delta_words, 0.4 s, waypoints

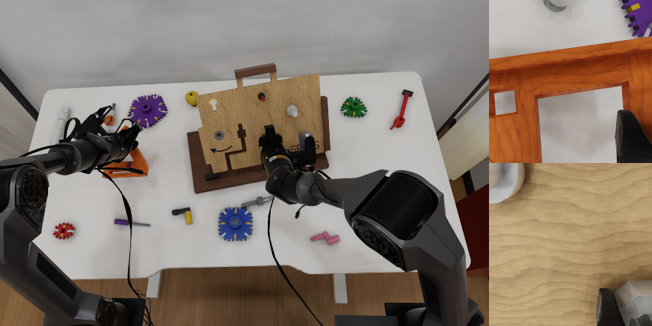R 16 756 395, -14 64 75, 12 77 -63, 34. L -355 773 415, -3 86 52, 76 -32 57, 23. Camera 873, -5 91 41, 100 6 0

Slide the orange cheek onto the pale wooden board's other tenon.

R right 0 tipaway 0 close 34 L right 37 up 45 away 9 tipnear 3 ccw 12 tipright 22 close 23
